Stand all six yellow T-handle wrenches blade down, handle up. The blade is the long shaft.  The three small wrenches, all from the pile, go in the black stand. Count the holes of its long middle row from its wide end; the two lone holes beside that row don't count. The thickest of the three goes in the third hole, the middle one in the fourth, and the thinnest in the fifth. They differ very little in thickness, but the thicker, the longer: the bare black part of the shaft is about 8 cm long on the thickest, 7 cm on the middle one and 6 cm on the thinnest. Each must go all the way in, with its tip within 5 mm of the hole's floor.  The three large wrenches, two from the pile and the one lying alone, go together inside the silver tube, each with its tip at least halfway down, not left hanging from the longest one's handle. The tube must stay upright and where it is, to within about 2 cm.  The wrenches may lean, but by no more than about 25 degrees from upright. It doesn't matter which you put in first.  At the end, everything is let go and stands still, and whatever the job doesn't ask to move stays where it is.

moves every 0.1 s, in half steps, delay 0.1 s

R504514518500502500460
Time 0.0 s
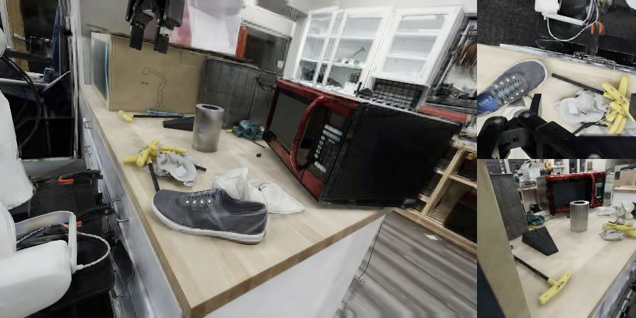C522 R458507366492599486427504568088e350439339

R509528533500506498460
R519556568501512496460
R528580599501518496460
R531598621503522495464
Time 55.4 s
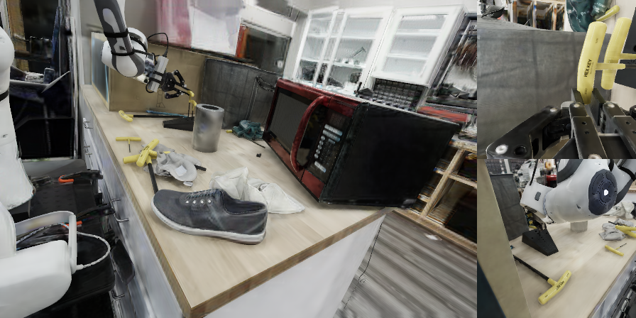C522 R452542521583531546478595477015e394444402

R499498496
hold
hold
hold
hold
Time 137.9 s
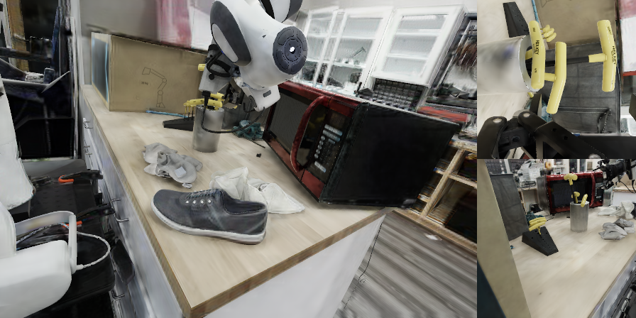C522 R495517433470528591509406532088e411439372

hold
hold
hold
hold
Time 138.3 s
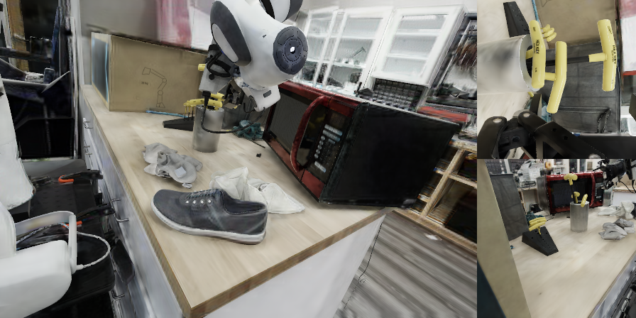C522 R495517433470528591509406532088e411439372

hold
hold
hold
hold
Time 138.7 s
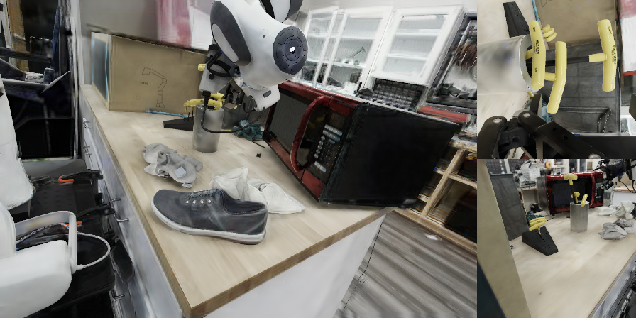C522 R495517433470528591509406532088e411439372

hold
hold
hold
hold
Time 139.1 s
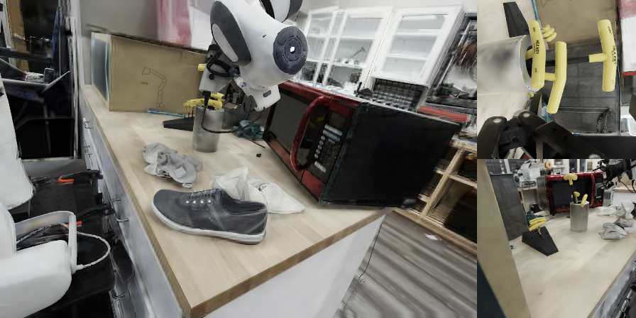C522 R495517433470528591509406532088e411439372

done
